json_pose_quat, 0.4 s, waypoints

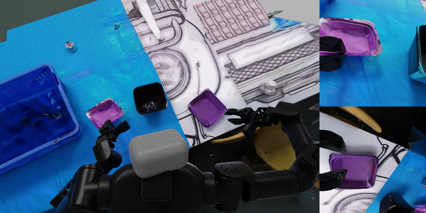R 357 -395 119, 22 52 -82, 64 56 53, 39. L 352 279 57, 57 11 -81, -69 -48 -55, 2. Camera 41 -13 1323, 31 0 -95, -2 -100 -1
{"right": {"position": [0.357, -0.395, 0.119], "rotation": [0.003, 0.363, 0.883, 0.298], "gripper": 0.039}, "left": {"position": [0.352, 0.279, 0.057], "rotation": [0.198, -0.827, 0.471, -0.234], "gripper": 0.002}}

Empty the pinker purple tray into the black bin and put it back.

{"right": {"rotation": [0.004, 0.364, 0.882, 0.298], "gripper": 0.040}, "left": {"position": [0.348, 0.281, 0.034], "rotation": [0.196, -0.830, 0.468, -0.231], "gripper": 0.000}}
